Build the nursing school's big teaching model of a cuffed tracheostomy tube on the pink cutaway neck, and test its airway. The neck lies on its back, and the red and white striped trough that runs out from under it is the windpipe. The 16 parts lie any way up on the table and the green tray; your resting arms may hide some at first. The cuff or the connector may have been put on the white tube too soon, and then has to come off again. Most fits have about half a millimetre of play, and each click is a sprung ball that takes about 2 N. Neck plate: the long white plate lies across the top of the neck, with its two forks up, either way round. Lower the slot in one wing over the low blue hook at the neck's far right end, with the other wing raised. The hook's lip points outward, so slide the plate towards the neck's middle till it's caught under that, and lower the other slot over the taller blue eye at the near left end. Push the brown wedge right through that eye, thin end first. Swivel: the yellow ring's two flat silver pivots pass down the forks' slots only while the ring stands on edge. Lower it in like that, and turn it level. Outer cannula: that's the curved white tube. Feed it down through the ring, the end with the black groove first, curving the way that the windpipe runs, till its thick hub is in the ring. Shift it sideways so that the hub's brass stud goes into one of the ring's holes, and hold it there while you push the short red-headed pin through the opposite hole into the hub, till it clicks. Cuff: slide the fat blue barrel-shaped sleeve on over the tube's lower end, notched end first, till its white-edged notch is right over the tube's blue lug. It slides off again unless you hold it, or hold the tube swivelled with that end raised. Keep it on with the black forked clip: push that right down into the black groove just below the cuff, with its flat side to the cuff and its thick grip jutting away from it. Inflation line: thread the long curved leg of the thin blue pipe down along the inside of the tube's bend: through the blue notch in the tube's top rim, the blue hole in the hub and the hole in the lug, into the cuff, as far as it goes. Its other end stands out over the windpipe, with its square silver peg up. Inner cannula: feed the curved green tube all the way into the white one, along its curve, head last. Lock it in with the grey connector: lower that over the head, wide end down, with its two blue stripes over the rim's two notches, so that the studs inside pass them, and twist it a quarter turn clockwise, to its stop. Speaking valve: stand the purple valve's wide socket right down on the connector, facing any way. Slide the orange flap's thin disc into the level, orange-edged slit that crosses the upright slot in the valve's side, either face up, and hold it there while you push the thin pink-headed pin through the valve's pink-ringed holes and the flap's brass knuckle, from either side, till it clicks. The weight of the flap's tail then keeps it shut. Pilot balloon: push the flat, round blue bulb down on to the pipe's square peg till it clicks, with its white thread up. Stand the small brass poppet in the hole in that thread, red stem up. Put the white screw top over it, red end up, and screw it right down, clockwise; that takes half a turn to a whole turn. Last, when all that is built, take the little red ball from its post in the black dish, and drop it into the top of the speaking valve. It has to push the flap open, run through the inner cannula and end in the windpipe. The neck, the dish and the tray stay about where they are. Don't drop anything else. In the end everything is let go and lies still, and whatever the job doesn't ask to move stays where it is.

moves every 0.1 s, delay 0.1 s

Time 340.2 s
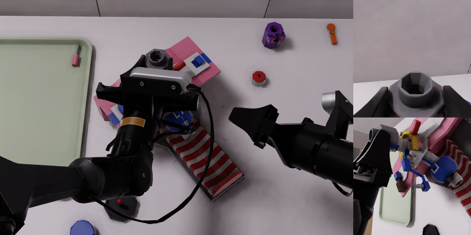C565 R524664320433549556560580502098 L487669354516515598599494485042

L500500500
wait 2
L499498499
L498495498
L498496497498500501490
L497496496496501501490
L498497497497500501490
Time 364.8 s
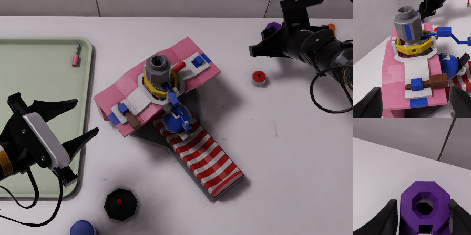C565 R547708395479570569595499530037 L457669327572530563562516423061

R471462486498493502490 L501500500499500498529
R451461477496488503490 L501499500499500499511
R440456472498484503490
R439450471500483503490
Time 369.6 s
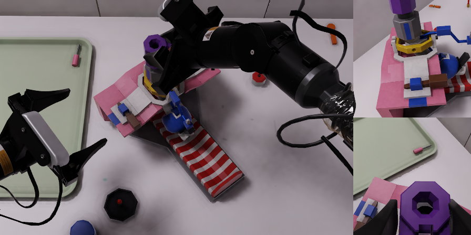C565 R490659353437565541553498585037 L457670327572530563562514423098

R502511499498500498490
R500500500500500500490
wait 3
R500497500
R500493501501500501490
R500493501500500501490
R501493501
R501493500498500499490
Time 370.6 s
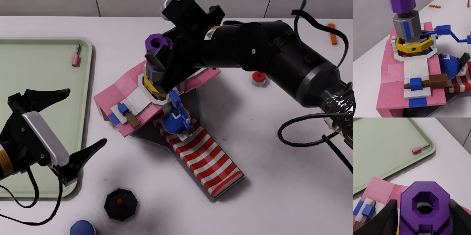C565 R490659354437565542554498584037 L457670327572530563562514423098

R501493499497500499490
R501493499
R501493500
R500493500
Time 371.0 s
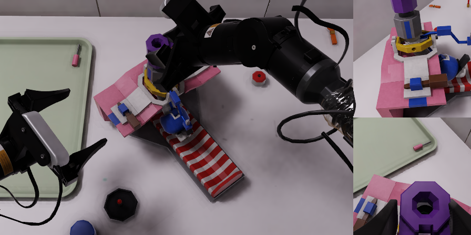C565 R491659353437567540554500584037 L457670327572530563562514423098

R500493500
R500493500
R500493500
R500493500
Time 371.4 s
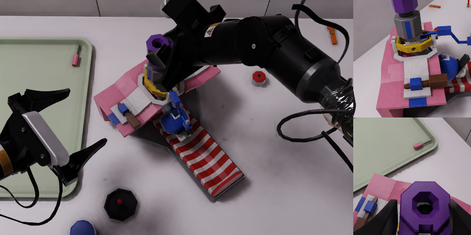C565 R491659353438568539554500584037 L457670327572530563562514423098

R500494501
R499494501
R499494501
R500495501
R500495501
R500496501
R500496501
R500496501
R499496501
R500497501
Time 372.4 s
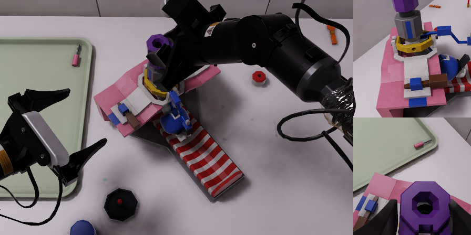C565 R491658353438568539553500585037 L457670327572530563562514423098

R500498501
hold
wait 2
R502500502498500503490
R503501503496499506490
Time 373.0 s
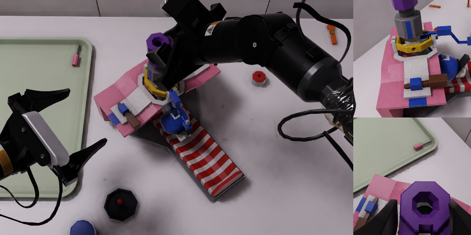C565 R491657353438568539554500584037 L457670327572530563562514423098

R503502502496499505490
R501505499497499502490
R499508496
R499509495498498499490
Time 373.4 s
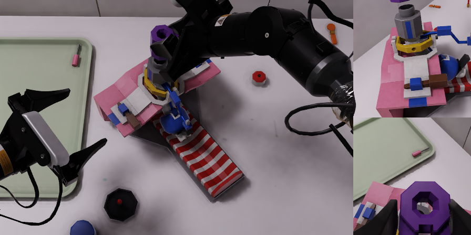C565 R492656356434564540555505583037 L457670327572530563562514423098

R498509495498498499490
R499509495498498499490
R499507496
R499506497
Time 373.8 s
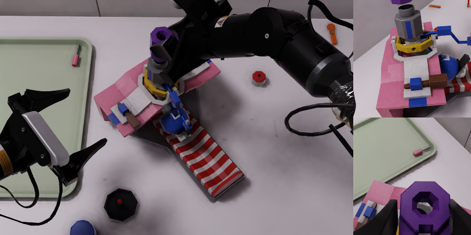C565 R492657355434564539554505584037 L457670327572530563562514423098

R499505498
R499504498
R499503499
R499501499
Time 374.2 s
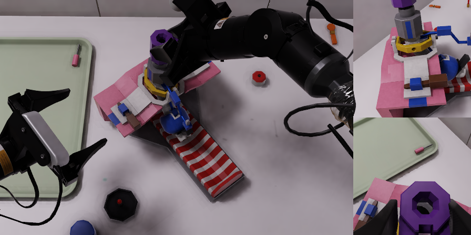C565 R492658355434565538554506584037 L457670327572530563562514423098

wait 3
R499500498
R499500496
R499500496
R500499498
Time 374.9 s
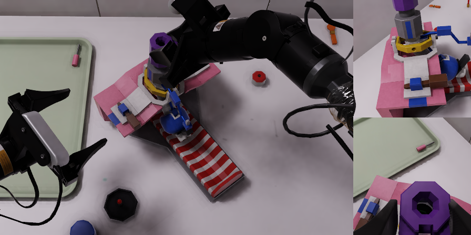C565 R492659354434566537553506584037 L457670327572530563562514423098

R500496500
R500496500
R500496500
R500496500
R500496501
R500497501
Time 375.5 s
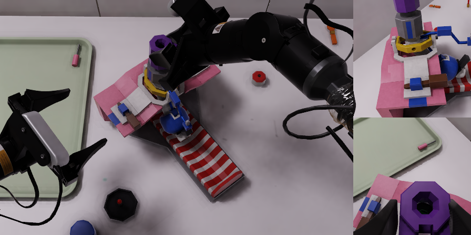C565 R492659353434566536553506584037 L457670327572530563562514423098

R501497502
R501497502
R500498502
R500499502
R500499501
hold
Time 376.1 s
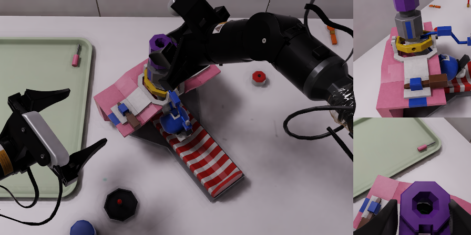C565 R492659353434566537553506584037 L457670327572530563562514423098

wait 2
R500501500
R500502500
R500503500
R499505499
R499506499
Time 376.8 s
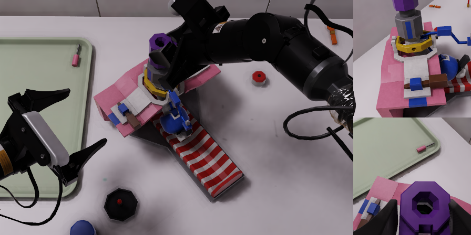C565 R492659354434565538554506584037 L457670327572530563562514423098

R499507498500500499490
R498506498500500498490
R497506498501500497490
R498506498502501496490
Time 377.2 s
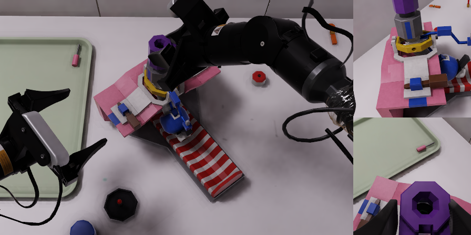C565 R491660353434565538554505584037 L457670327572530563562514423098

R498506498502501496490
R498506498502501496490
R498505498502501496490
R498505498501501496490
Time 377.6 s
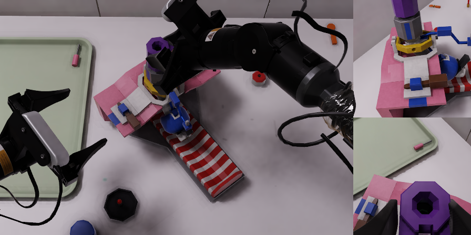C565 R490661353437566541555502583037 L457670327572530563562514423098

R499505499501501496490
R500504499
R500503500
R500502500
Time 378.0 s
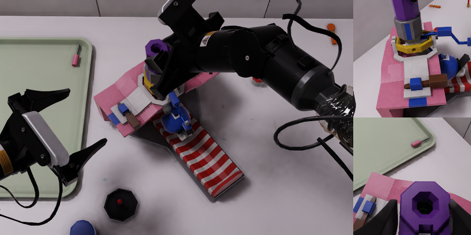C565 R490661353440568542556499583037 L457670327572530563562514423098

R500502500
hold
hold
R500500500500500500514
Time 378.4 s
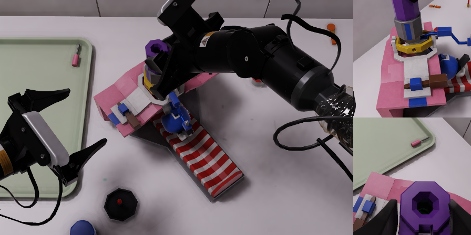C565 R490661353440568542556499583037 L457670327572530563562514423098

R500498500500500500510
R503496498500500500505
R506493497
R510490495
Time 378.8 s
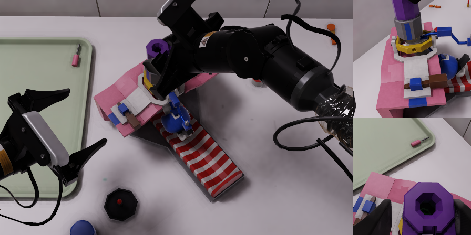C565 R490661352440568542556498583046 L457670327572530563562514423098

R513489493
R511495493
R508500495
R506504497497501499500
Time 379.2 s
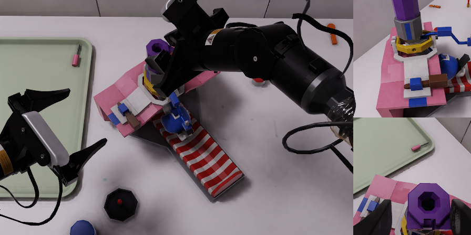C565 R491656351439566543556498583046 L457670327572530563562514423098

R506505498497501498500
R506505498
R505504498
R504503499
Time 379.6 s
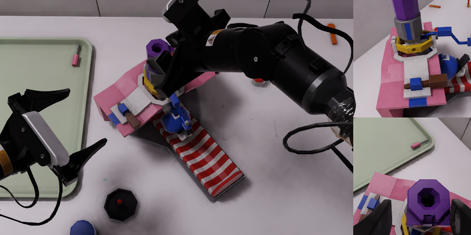C565 R492657351440567543557498582046 L457670327572530563562514423098

R503502499
hold
hold
hold
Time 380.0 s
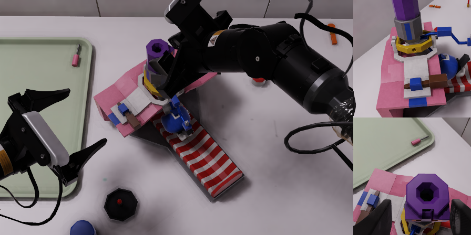C565 R493657350440568542557499582046 L457670327572530563562514423098

hold
R516498508500503498500
R533497516500505497500
R552506528499509493500
R562515535498512491500
R562530540496513489491
